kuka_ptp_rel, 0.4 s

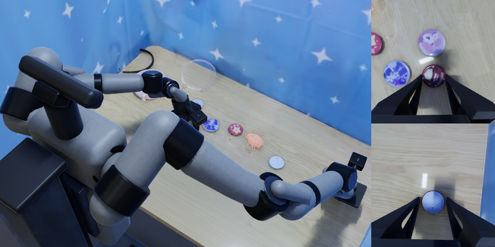R joints -30 54 -29 -57 44 34 -26, 482 -519 13, 45 3 -89, 8 -100 0, 58. L joints -26 29 -49 -99 -25 22 -72, 415 -11 13, -14 -40 -91, -94 33 0, 51. Camera -330 -496 1177, 52 35 -78, 56 -83 0

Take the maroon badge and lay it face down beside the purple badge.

R: PTP_REL {A1 -1.12, A2 2.91, A3 0.30, A4 -1.83, A5 1.95, A6 1.45, A7 -5.23}
R: GRIP(58.9)
L: PTP_REL {A1 1.13, A2 1.02, A3 3.76, A4 -0.91, A5 5.31, A6 -2.85, A7 -1.00}
L: GRIP(9.3)
